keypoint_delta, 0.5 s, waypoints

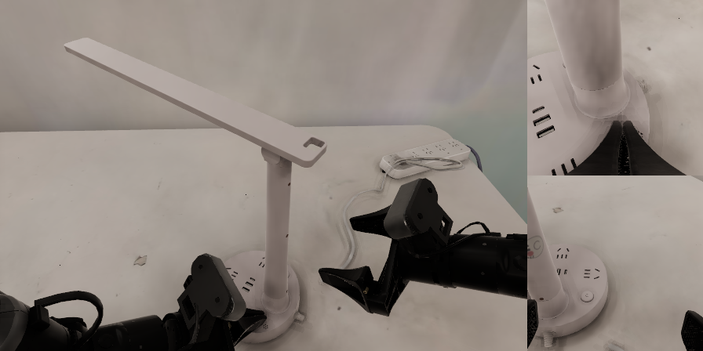R 112 349 259, -74 47 49, 56 1 83, 99. L -15 432 198, 71 56 42, 51 1 -86, 0. Camera 474, -1 64 77, 100 1 0

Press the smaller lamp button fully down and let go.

R512486490495492491494492502 L496507498497504500496504500
